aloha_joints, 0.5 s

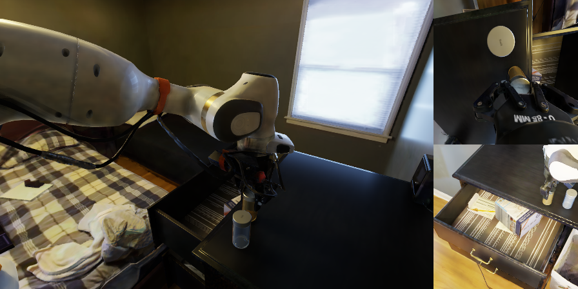R joints -17 -1 -2 -111 0 111 -12, 527 -190 55, -1 0 -100, 16 99 0, 44. Camera 108 -401 464, 71 55 -44, 61 -79 -1
[-0.303, -0.014, -0.042, -1.931, 0.000, 1.943, -0.202, 0.50]

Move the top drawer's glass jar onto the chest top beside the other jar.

[-0.302, -0.033, -0.043, -1.958, 0.000, 1.959, -0.204, 0.04]
